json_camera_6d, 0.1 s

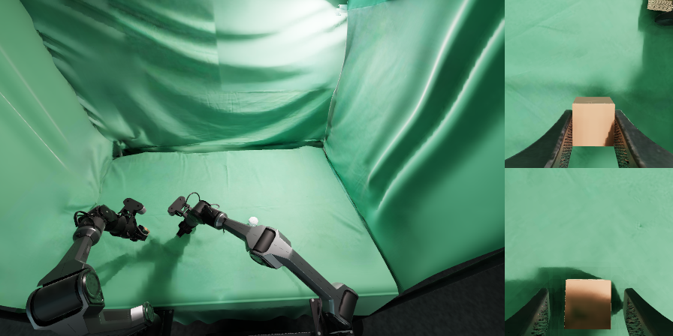R -265 227 956, -41 37 83, 52 -65 55, 55. L -409 235 840, 16 39 91, 90 32 -29, 29. Camera 896, -1 -65 -76
{"right": {"position": [-0.265, 0.227, 0.956], "rotation": [-0.747, -0.660, -0.076, 0.520, -0.652, 0.552], "gripper": 0.055}, "left": {"position": [-0.409, 0.235, 0.840], "rotation": [0.401, -0.866, 0.299, 0.902, 0.318, -0.291], "gripper": 0.029}}

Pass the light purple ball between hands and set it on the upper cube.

{"right": {"position": [-0.253, 0.212, 0.928], "rotation": [-0.738, -0.669, -0.086, 0.522, -0.648, 0.555], "gripper": 0.056}, "left": {"position": [-0.398, 0.234, 0.845], "rotation": [0.406, -0.861, 0.307, 0.903, 0.326, -0.280], "gripper": 0.025}}
